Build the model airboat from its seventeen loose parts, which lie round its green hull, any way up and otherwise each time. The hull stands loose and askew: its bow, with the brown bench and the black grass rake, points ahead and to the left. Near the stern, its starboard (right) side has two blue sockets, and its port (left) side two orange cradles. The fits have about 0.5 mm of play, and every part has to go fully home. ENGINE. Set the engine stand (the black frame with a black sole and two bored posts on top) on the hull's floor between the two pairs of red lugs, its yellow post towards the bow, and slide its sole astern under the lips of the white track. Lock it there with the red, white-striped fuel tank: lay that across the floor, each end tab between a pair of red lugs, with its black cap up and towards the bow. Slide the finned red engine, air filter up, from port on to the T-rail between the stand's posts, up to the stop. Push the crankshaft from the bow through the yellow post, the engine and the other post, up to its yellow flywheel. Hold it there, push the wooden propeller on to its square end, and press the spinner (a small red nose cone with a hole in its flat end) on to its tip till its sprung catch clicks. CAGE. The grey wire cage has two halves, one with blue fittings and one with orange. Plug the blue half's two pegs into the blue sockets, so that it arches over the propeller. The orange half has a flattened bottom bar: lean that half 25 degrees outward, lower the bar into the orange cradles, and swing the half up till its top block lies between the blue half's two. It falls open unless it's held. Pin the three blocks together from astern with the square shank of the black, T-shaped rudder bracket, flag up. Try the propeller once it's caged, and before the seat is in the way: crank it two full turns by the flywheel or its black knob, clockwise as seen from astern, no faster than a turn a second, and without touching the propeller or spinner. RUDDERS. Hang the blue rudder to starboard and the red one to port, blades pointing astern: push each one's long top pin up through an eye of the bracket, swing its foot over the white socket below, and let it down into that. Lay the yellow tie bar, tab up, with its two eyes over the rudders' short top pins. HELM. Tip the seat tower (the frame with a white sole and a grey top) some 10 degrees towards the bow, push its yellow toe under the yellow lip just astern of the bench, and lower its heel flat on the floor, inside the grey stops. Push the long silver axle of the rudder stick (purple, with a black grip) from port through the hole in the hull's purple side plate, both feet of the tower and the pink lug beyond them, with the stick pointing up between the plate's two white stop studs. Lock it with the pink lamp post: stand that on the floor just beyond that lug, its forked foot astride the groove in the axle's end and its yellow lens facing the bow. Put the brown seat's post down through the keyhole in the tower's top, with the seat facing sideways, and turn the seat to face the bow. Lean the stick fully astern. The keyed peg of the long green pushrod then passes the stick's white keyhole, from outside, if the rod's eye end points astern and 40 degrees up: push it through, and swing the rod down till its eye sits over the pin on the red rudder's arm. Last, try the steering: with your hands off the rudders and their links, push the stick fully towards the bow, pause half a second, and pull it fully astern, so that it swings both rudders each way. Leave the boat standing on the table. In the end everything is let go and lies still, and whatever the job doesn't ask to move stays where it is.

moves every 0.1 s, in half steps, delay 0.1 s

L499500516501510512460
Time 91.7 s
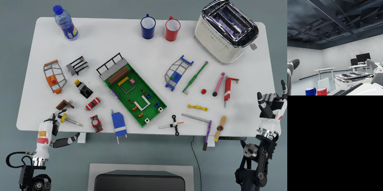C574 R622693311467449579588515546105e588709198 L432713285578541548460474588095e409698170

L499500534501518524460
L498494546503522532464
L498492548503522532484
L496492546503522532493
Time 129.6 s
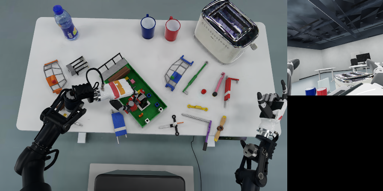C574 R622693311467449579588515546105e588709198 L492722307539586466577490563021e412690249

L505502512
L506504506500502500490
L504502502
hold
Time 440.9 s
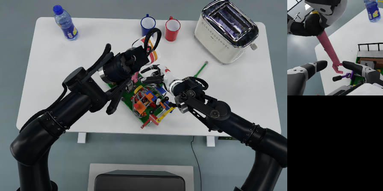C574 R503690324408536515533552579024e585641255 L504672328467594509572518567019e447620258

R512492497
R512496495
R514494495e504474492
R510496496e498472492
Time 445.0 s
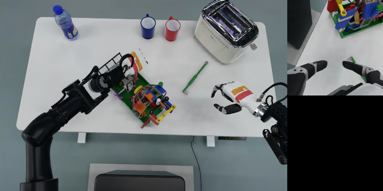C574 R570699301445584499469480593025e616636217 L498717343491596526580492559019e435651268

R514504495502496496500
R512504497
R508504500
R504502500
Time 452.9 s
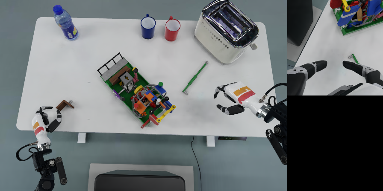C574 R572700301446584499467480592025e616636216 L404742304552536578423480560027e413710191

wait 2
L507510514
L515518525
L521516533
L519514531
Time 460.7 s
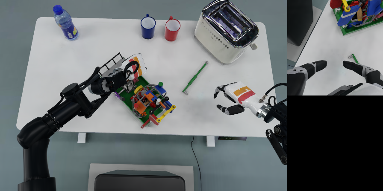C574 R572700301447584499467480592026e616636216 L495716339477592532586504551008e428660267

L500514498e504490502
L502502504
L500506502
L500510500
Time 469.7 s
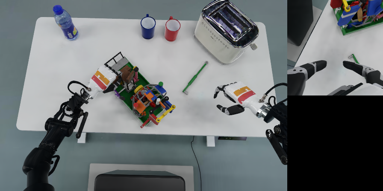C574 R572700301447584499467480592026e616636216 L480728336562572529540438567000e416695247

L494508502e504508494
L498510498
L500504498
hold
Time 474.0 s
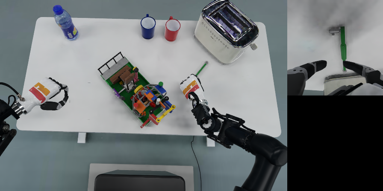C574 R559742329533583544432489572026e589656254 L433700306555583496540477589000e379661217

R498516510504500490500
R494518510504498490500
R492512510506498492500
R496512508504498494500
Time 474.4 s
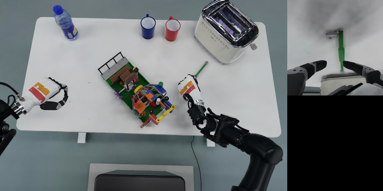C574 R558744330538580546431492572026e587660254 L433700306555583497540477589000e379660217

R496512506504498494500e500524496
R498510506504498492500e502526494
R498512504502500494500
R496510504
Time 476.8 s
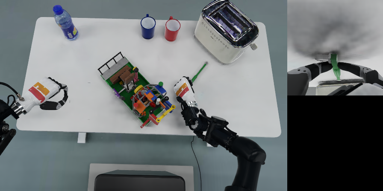C574 R557754333543576549429495570007e584672253 L433700306555583497540477589000e379660217

R500444504e532472491
R500460504e526486491
R500486502
hold
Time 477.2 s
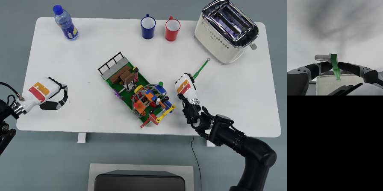C574 R557746334543576549429494571007e588668253 L433700306555583497540477589000e379660217

hold
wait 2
R492470496496498502498 L520494497494504494532
R484442491492496506498 L540488494489508488532
R482420495494496510498 L554484494489512482521
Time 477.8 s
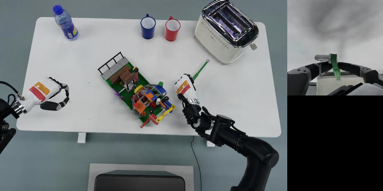C574 R556744332542578547429496570007e589666252 L435699306557582494541478589016e379661218

R490450498498498506498 L534492495493508488505
R490450496498500504498e521480487 L534492497494508490500
R485440489492498506498e527472483 L544490494489510486500
R482424491492496510498 L556484492489512482500
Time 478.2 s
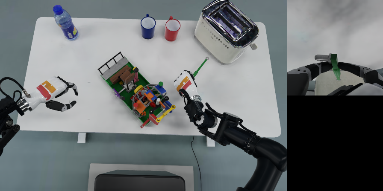C574 R553733330537581544428495569007e594658251 L442697305563576485544480588026e380664221

R492452496498498506498 L536490494493508488500
R490452496498498506498 L534492497494508490500
R486442491494498506498 L544490494489510486500
R482420493494498508498 L556484492489512482500
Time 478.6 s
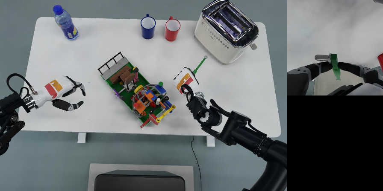C574 R550722328532585541427495568007e597652248 L450694304568569477548482586026e382667225

R488450497498498506498 L536492494493508488500
R488450497496498506498 L534492495494508490500
R483442489492498508498 L544490494489510486500
R478420491494496510498 L554486492487512483500e525536527
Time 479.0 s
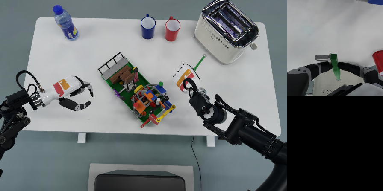C574 R546710326527589537426494567007e599645246 L458691303573560467552483584026e385671230

R473428485491494512498 L556486492487512483500e527538529
R469430481489494517498 L558488491487512483500
R467432481489496517498 L556488492489514482500
R463436480487494517498 L558484491489514482500
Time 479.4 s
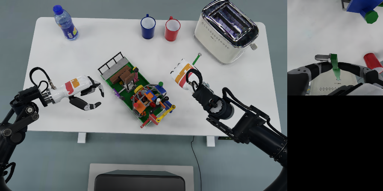C574 R540697322516594529424492565007e600639243 L468689301576548457556483581026e390677235

R459440476483492519498e500490496 L560482491487514481500
R465446482485494519498e500496498 L554484492487512485500
R463450480485496519498 L556486490487512483500
R461452474483494519498 L562484489487514481500
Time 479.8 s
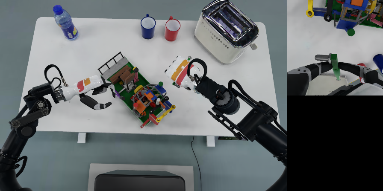C574 R533687317502599517423491563007e600637243 L479685300578534447561483578026e395681241

R463454480487494519498 L554488490489512484500
R463456480487496519498 L532490495496506492500
R459452476483494519498 L512498497
R463456480487494517498 L504502498
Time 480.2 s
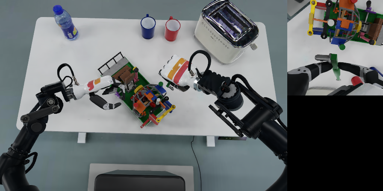C574 R524678311488599504421488560007e599635243 L485683299577527442563482576026e399683244

R463456480487494519498 L502502498
R457454474483492521498 L502502498
R463458480485494517498 L504502498
R461460478485494517498 L502502498
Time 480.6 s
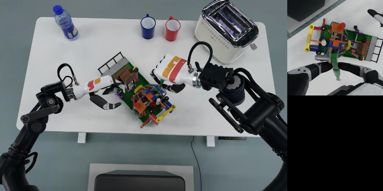C574 R517669306475597493420484558007e597634245 L485683299577526442563482576026e399683244

R455458470481492521498
R463468478485494517498
R461484478485494519498
R449492468479492525498
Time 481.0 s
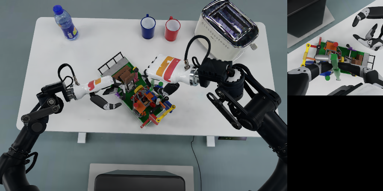C574 R508663301463591479420480557007e594635247 L485684299577526442563483576026e399683244

R450520466477492525498
R457542472481494521498
R465550476483494517498
R471542479487494513498
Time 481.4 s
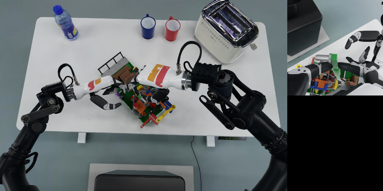C574 R499669295451580466421475556007e593641250 L485684299577526442563483576026e399683244

R479536485488496509498
R483530487490498506498
R485524489494498506498
R488520491496498506498
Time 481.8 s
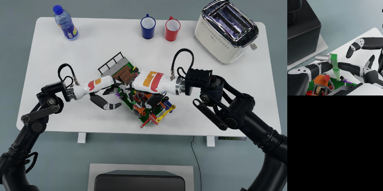C574 R496674293447575460421474556007e593646251 L485684299577526442563483575026e399683244

R492518492496498504498
R494516494496498502498
R494512496496498502498
R494512496
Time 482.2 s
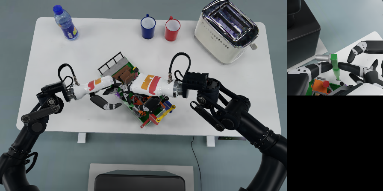C574 R494677291446572457421473555007e592648252 L485684299577526442563483575026e399683244

R494512498498500502498
R496510496498500502498e498518502
R498508498e500516502
hold
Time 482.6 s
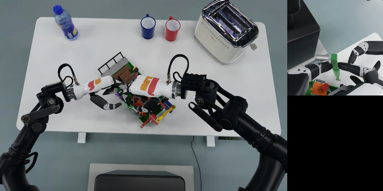C574 R493679291445571456421473555007e592650252 L485684299577526442563483575026e399683244

hold
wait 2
L512504493
L521506487500502498500
L519506487
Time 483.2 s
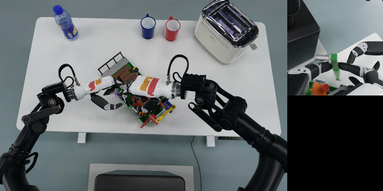C574 R493679291445571456421473555007e592651252 L487684298577527442563482575026e400683244

L516504489
L514504491
L512504491
L508504494
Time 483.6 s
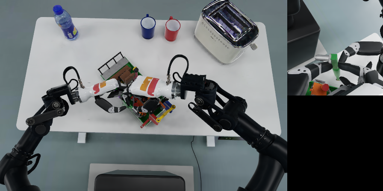C574 R493679291445571456421473555007e592651252 L490685296576526441564482575026e400685243

L508504494
L508504494
L510504494
L510504494
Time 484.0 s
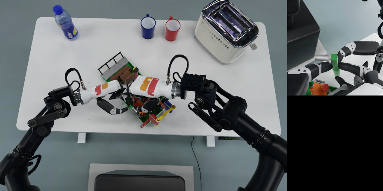C574 R493679291445571456421473555007e592651252 L491685295576526441564482575026e401686243

L506502494
L502500498
L502500500500498500471
L500500500500498500471
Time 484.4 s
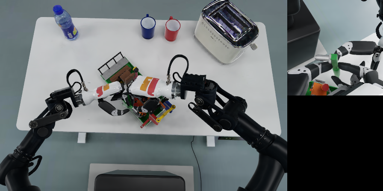C574 R493679291445571456421473555007e592651252 L492686294576526441564482575019e401686243

L500500500500500500491
L500500500500500500491
L500498500500500500491
L500500502
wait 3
R500500500500500500525
R500500500500500500525
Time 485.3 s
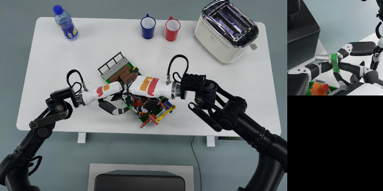C574 R493679291445571456421473555008e592651252 L492686294577526441564482575013e401686242

R500500500500500500514
hold
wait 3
R508498508
R517496515
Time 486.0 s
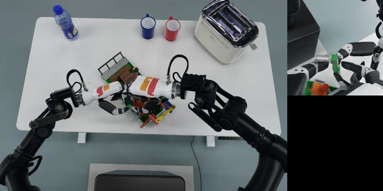C574 R493679291445571456421473555020e592651252 L492686294577526441564482575013e401686242

R519498519
R511498514
R508498510
R508498510
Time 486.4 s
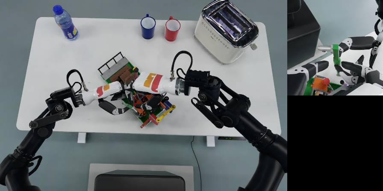C574 R496678294445571456421473556020e592651252 L492686294577526441564482575013e401686242

R510500510
R510500510
R511498512
R508498510
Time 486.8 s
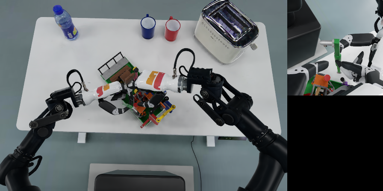C574 R498678296445571456421473555020e592651252 L492686294577526441564482575013e401686242

R502500504
hold
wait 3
R528510501498508502500 L496506500490496498491
R558518503498516504500 L494512502480492497491
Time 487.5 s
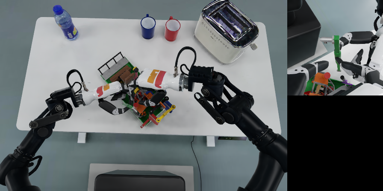C574 R500678296444571457422473556020e594651250 L492686295577524441563483576013e400687242

R572524505498520504500 L492518502476490499491
R570522503498520502500 L490518502476490499491
R572522503498520502500 L490518502476490499491
R570520505500520502500 L490520502476490499491
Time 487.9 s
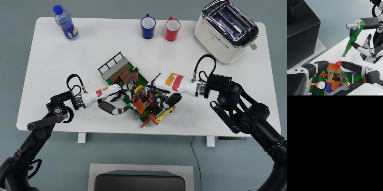C574 R514683297437569465431472567020e604652242 L491689295581513443558496582013e399688239

R570520505500520500500 L490518502476490499491
R572520503500520498500 L490518502476488499491
R570522503500520498500e534508450 L490518502476490499491
R570522503500520496500e530508453 L490520502476490499491
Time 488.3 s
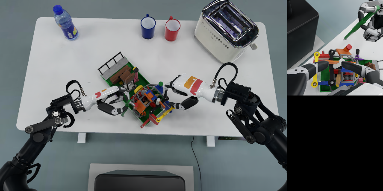C574 R528687298433570474441472575020e611652233 L490692296585502448552510585013e398689236

R572524503500520494500 L490520502476490499491
R570522503500518494500 L490520500476490499491
R570522503502518492500 L490518502476490499491
R570522503502518492500 L490520502476490499491
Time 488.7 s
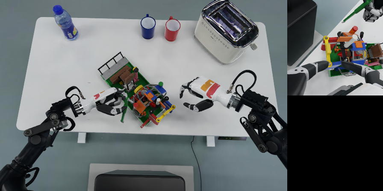C574 R542691299434573483450473582020e615652224 L488695297589492454546524586013e397690234

R570522503500518490500 L490520502476490499491
R570524503499518488500 L490520500476490499491
R572522503501516488500 L490520500476490499491
R570524501501516488500 L490520500476490499491
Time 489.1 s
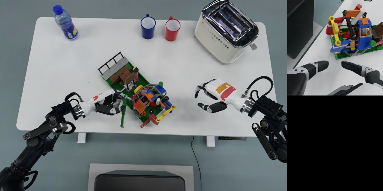C574 R556695300438578492458476588020e618649218 L487698297591484463540537584013e396690232

R570522503501516486500 L490520500476490499491
R572524503501514486500 L490520500476490501491
R570522503501514486500 L490518500476490501491
R542514500500510492500 L490520502472488499491e497508486
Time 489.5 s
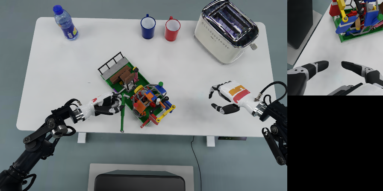C574 R570699301445584498465479591020e619647213 L485701298594478473535551579013e395691229

R516504501 L488524503468486497491e497508486
L490526500464486496491
L490528500464488498491
L488526503464486498491
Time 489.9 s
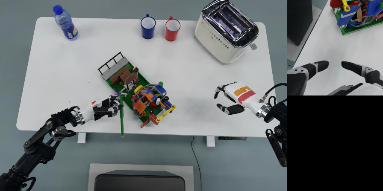C574 R572700301446584500466479592020e619647212 L483706299595471488529568567013e394691227

L488526503464486498491
L488524501466486497491e484478503
L488524503466486499491e482472509
L482518509468486501491
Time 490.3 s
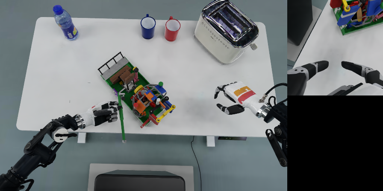C574 R572700301446584500466479592020e619647212 L481712299594468507525583550013e393690227

L486518509468486499491
L488522505466486497491
L490520504466486497491e491476512
L490520502466486497491e489472517
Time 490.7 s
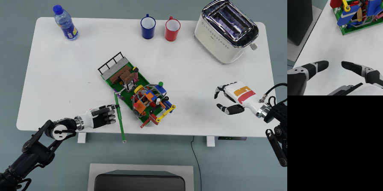C574 R572700301446584499466479592020e619647212 L480717299592470524523593529013e392687228

L482514511470484499491
L486518509468486497491
L490522504466486497491e499482516
L490520508466486497491e497478520
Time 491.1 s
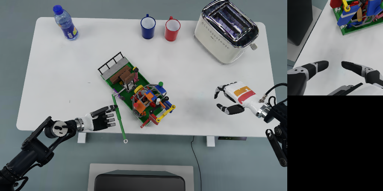C574 R572700301446584499466479592020e619647212 L478721299588476541523597507012e391684231

L485514513468486499491
L484516511468486499491
L488520505466486497491
L492520506466486497491e503484520
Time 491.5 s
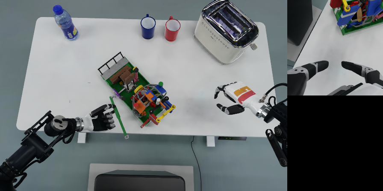C574 R572700301446584499466479592020e619647212 L475725300584486553524596488012e391682233

L492520506466486497491e503478524
L487514515470484499491
L485516515468484497491
L494526510466486497491
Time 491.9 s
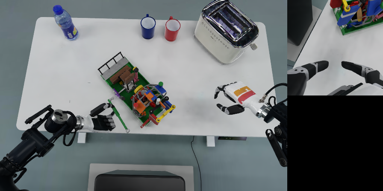C574 R572700301446584499466479592020e619647212 L473730301576501564529589465012e393680238

L499526512470488497491e513484531
L502516510482492499491
L503502520
L509508512
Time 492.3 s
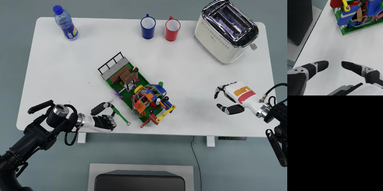C574 R572700301446584499466479592020e619647212 L473733303572509568532583454012e395678242

L510512508498500498491e509486520
L508510506e507478522
L503498518
L503502514
